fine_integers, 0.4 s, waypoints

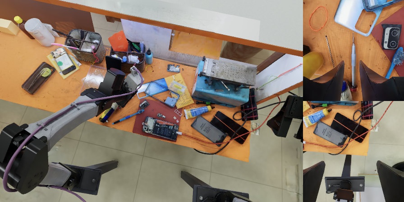R 275 -356 326, 51 0 -86, -1 -100 0, 87. L 373 146 46, 45 -34 -83, -64 -77 -3, 24. Camera 154 1 774, 28 4 -96, 15 -99 0
27470,-35601,32643,-30283,190,-8340,8700,37274,14606,4596,26778,-9746,8369,2445

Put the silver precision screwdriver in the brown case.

27476,-35600,32659,-30279,195,-8354,8700,37129,14666,4152,26692,-9828,8293,2500
